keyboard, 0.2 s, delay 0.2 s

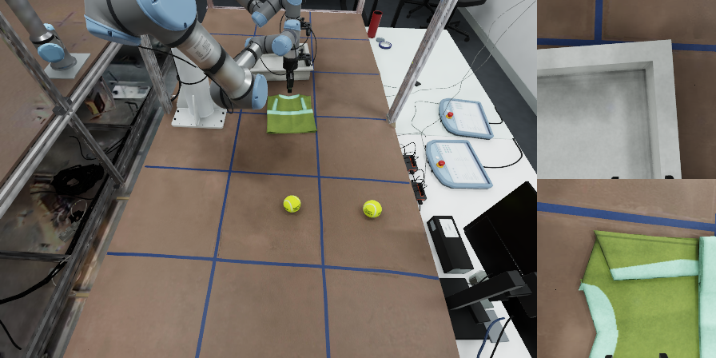R 115 915 1237, 1 99 -15, 4 -16 -99, 42. L 126 862 1458, 0 100 0, -2 0 -100, 41. Camera 994, 0 82 58, 100 -1 0

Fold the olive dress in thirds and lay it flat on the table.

R> s1 x1
